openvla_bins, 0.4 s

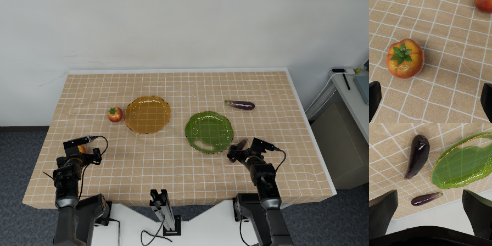R 237 121 874, -3 -15 99, -94 -33 -8, 90. L -418 133 861, -25 -12 96, 95 -23 22, 102. Camera 954, 0 -53 -85

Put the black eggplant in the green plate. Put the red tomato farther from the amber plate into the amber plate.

133 122 161 74 139 173 149 88 126 159 96 130 87 255
